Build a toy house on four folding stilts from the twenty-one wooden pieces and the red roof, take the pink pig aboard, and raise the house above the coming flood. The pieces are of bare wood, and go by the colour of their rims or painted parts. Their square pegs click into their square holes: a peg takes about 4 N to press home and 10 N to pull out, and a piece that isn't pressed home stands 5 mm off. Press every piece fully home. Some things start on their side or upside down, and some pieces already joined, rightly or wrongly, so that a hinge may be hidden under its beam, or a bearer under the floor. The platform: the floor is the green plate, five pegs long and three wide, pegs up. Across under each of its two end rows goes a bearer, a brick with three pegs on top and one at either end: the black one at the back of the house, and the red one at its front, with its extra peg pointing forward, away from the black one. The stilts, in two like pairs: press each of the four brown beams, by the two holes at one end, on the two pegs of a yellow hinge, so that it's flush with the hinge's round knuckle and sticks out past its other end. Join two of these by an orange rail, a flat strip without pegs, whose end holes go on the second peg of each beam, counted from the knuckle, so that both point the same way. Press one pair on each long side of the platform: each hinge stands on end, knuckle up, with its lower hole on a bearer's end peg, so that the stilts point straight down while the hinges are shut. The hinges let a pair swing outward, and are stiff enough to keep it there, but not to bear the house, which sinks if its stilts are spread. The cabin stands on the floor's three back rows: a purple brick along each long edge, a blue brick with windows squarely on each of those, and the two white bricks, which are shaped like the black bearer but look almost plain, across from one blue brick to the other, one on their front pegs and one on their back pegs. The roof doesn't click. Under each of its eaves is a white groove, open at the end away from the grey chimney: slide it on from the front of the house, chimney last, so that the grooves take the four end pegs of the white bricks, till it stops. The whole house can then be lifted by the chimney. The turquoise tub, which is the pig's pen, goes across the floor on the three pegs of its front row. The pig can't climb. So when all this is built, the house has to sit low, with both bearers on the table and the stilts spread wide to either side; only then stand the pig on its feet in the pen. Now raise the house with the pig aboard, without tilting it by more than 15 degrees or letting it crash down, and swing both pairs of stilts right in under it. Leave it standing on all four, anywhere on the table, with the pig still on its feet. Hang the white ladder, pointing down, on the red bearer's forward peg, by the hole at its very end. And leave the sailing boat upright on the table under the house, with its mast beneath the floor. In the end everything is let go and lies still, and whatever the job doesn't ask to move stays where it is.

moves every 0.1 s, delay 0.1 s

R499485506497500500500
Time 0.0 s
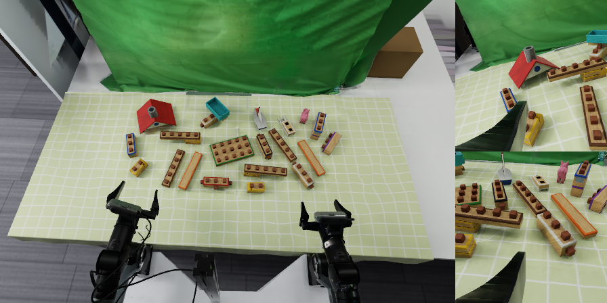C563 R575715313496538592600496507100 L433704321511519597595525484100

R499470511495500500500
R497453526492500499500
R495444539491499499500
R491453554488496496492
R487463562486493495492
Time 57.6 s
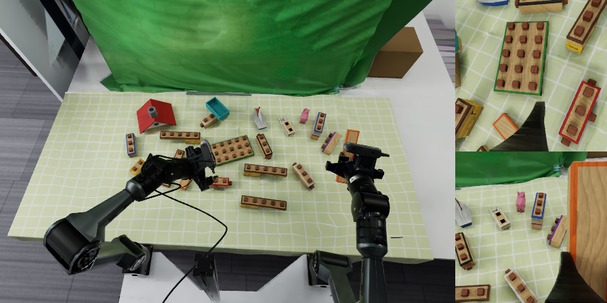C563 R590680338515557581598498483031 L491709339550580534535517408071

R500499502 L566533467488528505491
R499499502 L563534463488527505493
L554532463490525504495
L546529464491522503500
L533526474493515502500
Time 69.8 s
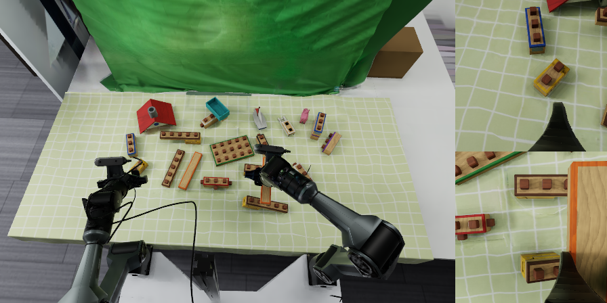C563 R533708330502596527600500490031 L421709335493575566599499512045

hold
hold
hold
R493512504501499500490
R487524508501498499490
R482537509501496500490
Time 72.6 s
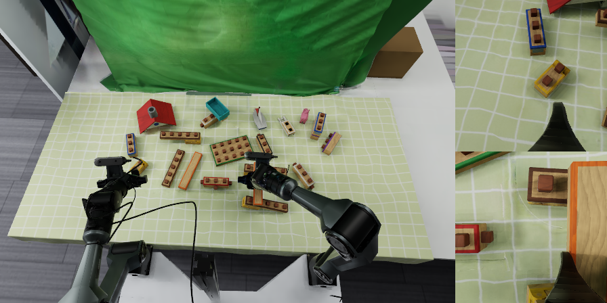C563 R528728334502596528600499496031 L421709335493574566599499512045

R500502500
R500503500
R500503500
R500504500
R501504499
R501504499
R501505499
R501505499
R501506499
R501507499
R501507499
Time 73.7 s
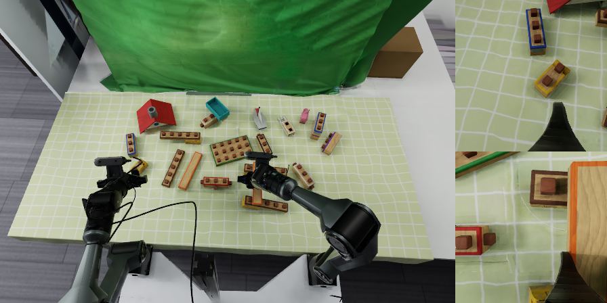C563 R528728335501596529600500496031 L421709335493574566599499512045

R501507499
R502507498
R502507498
R502507498
R502507498
R502507498
R503507498
R501501499499500500490
R499495500500500501490
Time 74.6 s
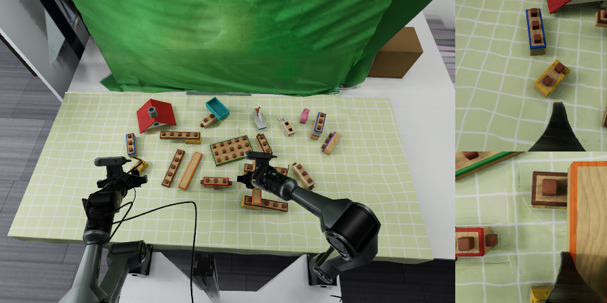C563 R528728335500596529600501495031 L421709335493574566599499512045

R499494500
R499494500
R499494500
R499494500
R499494500
R499494500
R499494500
R499495500
R499495500
R499496500
R499497500
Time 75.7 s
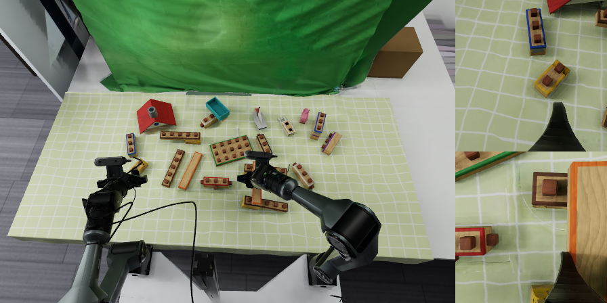C563 R528728335500596529600501495031 L421709335493574566599499512045

hold
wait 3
R502502499
R505503497
R505504497
R505506497500500498490
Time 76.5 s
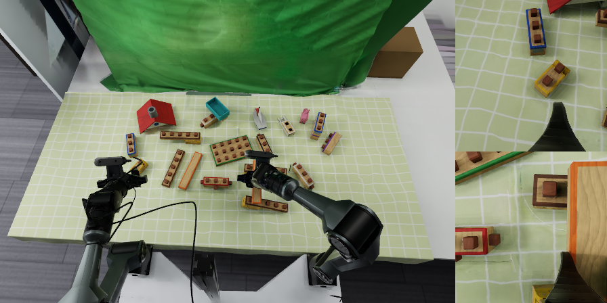C563 R528727335499596529600502495031 L421709335493574566599499512045

R503506498
R502505498
R502505498
R503505498
R503506499
R502505499
R500503500
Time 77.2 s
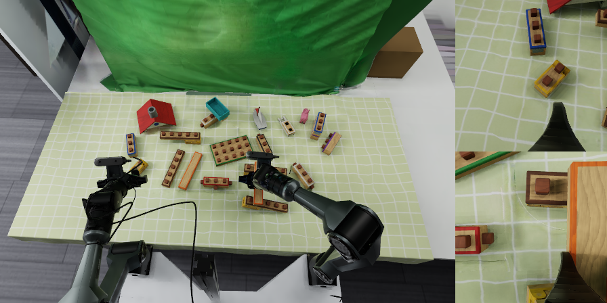C563 R529727335501596529600501495031 L421709335493574566599499512045

R499502500
R499502500
hold
hold
hold
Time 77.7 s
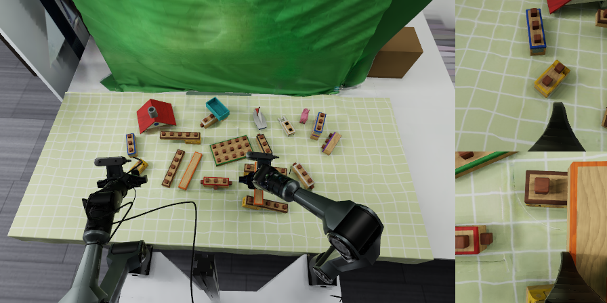C563 R529728335501596529600501495031 L421709335493574566599499512045

hold
hold
R499500500499499500490
R497501499
R497500500
R498500500
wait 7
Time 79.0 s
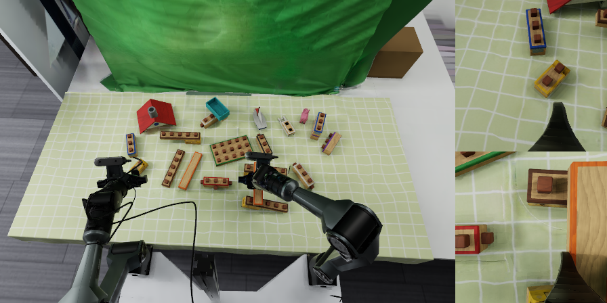C563 R529728335501596529600500496031 L421709335493574566599499512045

hold
hold
R500499499499500501490
R500499498
R500499498
hold
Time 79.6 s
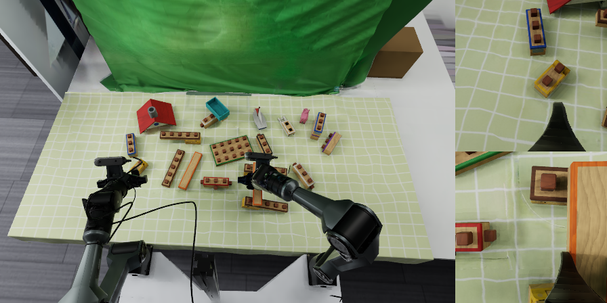C563 R528728334500596528600501496031 L421709335493574566599499512045

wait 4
R502500500501500499490
R504501501
R504501501
R504502501
R503503501
R503503501
R503504501
R503504501
R503505501
R502506501
R502506501
R503506500
R503506500
R503506500
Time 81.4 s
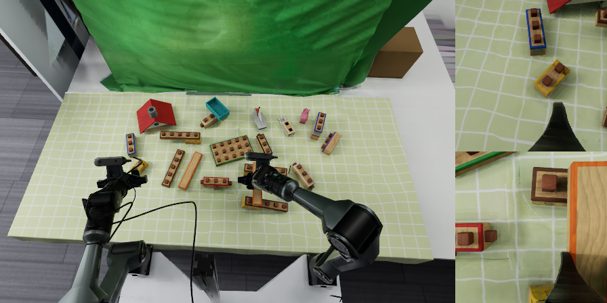C563 R528728334499596529600502497031 L421709335493574566599499512045

R504506499
R504505498
R503505498
R503505498
R501499499500500500490
R499493501501500501490
R499493501
R499492500
R499492500
R499492501
R498493501
R498493501
R498493501
R498493501
R498494501
R498495502
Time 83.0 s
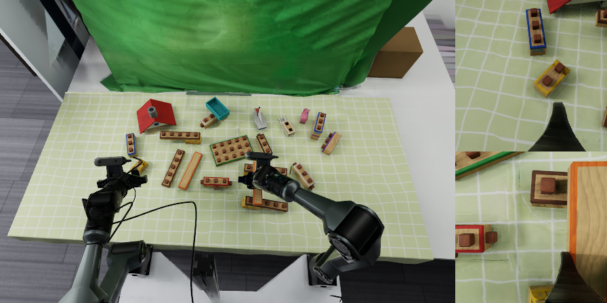C563 R528727335499595530600502497031 L421709335493574566599499512045

R497496502
R497497502
R498498501
hold
hold
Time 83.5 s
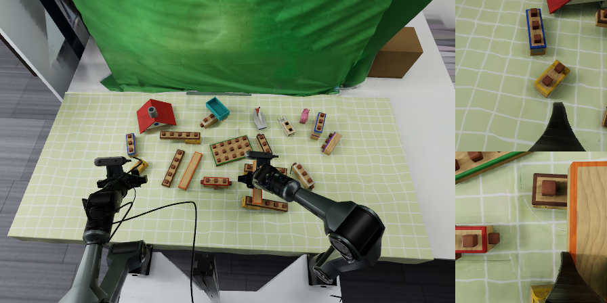C563 R528727335499595530600503496031 L421709335493574566599499512045

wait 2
R502503499499500499490
R504505498499500497490
R503506498
R503506499
R503506500
R503506500
R503506500
R503506500
R504506500
R503505500
R502504499
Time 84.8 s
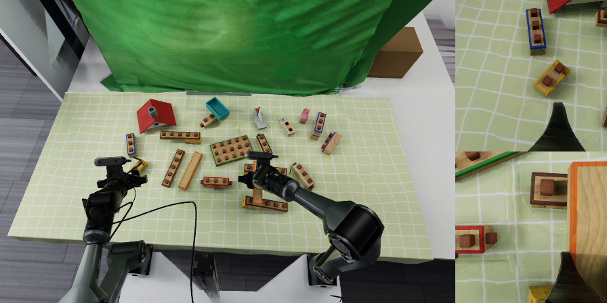C563 R528727335500595530600501497031 L421709335493574566599499512045

R502503499
R502502499
hold
hold
hold
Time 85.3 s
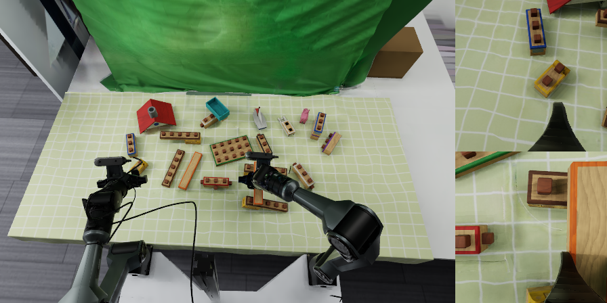C563 R529728335501596529600500496031 L421709335493574566599499512045

hold
R500500499500500501490
R500500498
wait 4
R499500499
R498501499
R498501500
R498502500
R498503500
R499503500
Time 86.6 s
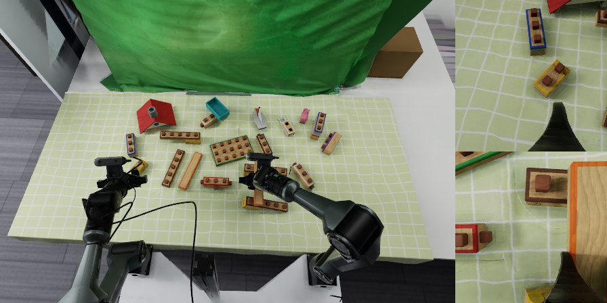C563 R529728334501596529600501496031 L421709335493574566599499512045

R499504500
R500505499
R500505499
R500506499
R500506499
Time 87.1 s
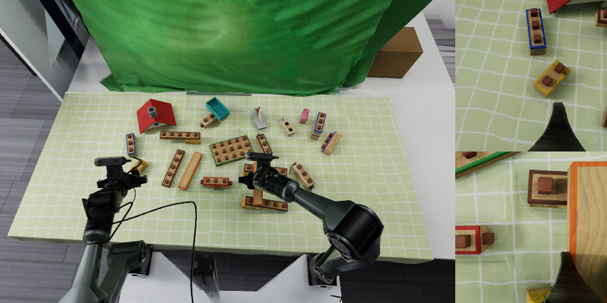C563 R529728335500595530600502496031 L421709335493574566599499512045

R501506498
R501506498
R501506498
R501506498
R501506498
R501506498
R501506498
R500500499499499501490
R500494500500500502490
R499493500
R499493500
R499492501
R499491501
R496493500499500499490
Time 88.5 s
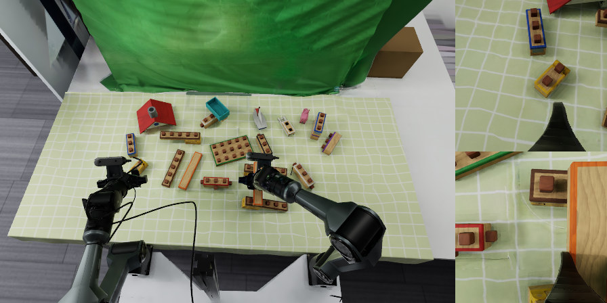C563 R528727334498595530600503496031 L421709335493574566599499512045

R493495500498500498490
R493495501
R494497501
R496498501
R496499501
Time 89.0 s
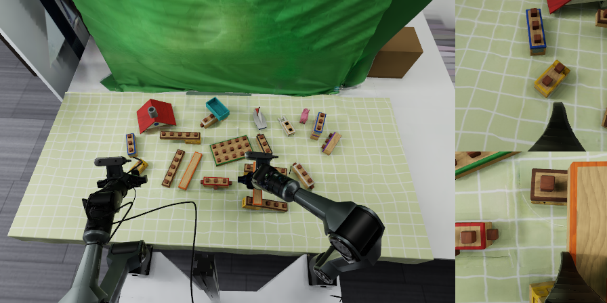C563 R528726334500596529600501496031 L421709335493574566599499512045

R496499502
R496499502
R497498501
hold
hold
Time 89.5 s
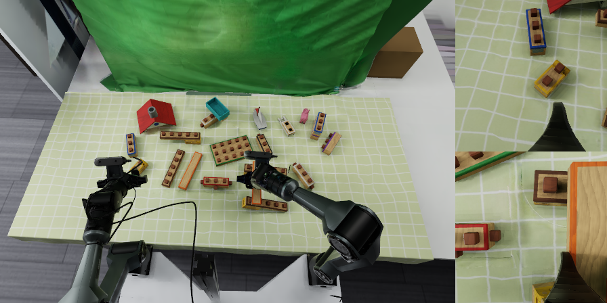C563 R527726334500596529600501495031 L421709335493574566599499512045

hold
hold
R504484503501500501490 L515501507498509500500
R508468506502500502490 L530502514497518500500
R528456516507501506490 L551501520496529501500
R547451527511502509490 L565502524495536500500
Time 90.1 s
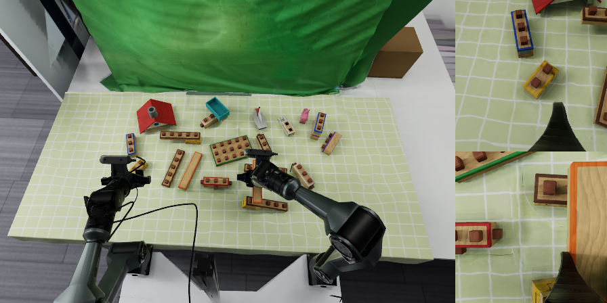C563 R528721335499596529600502496031 L427709337500575566600500500045

R563452529516502509490 L574503522495539500505
R568455525519502507490 L577503518496540500505
R569456517523502504490 L579504511497539500500
R570455512525503502490 L579505506498539499500
R570455505526504497490 L580506499499538499500
